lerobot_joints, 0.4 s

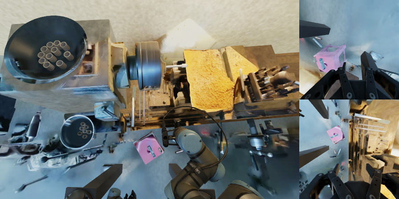R joints -49 -91 -145 -29 83 -55, 370 -203 869, 15 -1 -99, 98 10 15, 88. L joints -195 -191 -126 43 109 42, -101 113 422, 31 -2 -95, -50 85 -18, 54. Camera 343 -60 1646, 27 2 -96, 1 -100 -1
{"right_j1.pos": -48.8, "right_j2.pos": -90.8, "right_j3.pos": -145.5, "right_j4.pos": -29.1, "right_j5.pos": 82.8, "right_j6.pos": -54.9, "right_grip.pos": 100, "left_j1.pos": -194.7, "left_j2.pos": -190.6, "left_j3.pos": -126.5, "left_j4.pos": 43.2, "left_j5.pos": 109.2, "left_j6.pos": 42.4, "left_grip.pos": 62}

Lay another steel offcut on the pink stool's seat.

{"right_j1.pos": -43.6, "right_j2.pos": -111.4, "right_j3.pos": -142.2, "right_j4.pos": -13.4, "right_j5.pos": 85.3, "right_j6.pos": -73.2, "right_grip.pos": 100, "left_j1.pos": -194.7, "left_j2.pos": -190.6, "left_j3.pos": -126.5, "left_j4.pos": 43.2, "left_j5.pos": 109.2, "left_j6.pos": 42.4, "left_grip.pos": 61}
